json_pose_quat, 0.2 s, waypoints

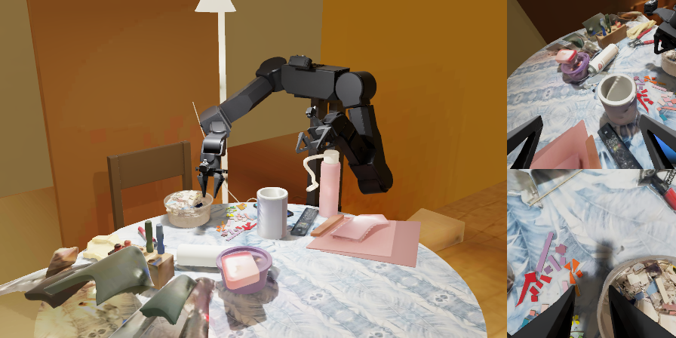R 604 12 128, 33 18 -93, 49 -87 0, 35. L 356 243 284, 92 0 -39, -13 -94 -31, 99. Camera 1701 1209 811, -70 -63 -34, -67 74 0
{"right": {"position": [0.604, 0.012, 0.128], "rotation": [0.047, -0.949, -0.250, -0.185], "gripper": 0.035}, "left": {"position": [0.356, 0.243, 0.284], "rotation": [0.096, -0.822, 0.144, -0.542], "gripper": 0.099}}

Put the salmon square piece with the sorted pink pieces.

{"right": {"position": [0.607, -0.043, 0.151], "rotation": [0.054, -0.944, -0.257, -0.202], "gripper": 0.036}}
